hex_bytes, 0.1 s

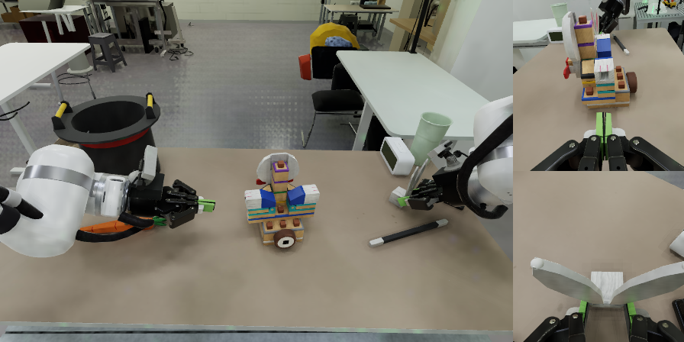R 418 534 562, -45 71 54, 77 0 64, 38. L -101 460 452, 95 27 14, 15 0 -99, 0. Camera 562, 1 62 78, 100 -1 0

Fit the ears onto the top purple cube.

8568087AD800800800FFF800800800800800800FFD
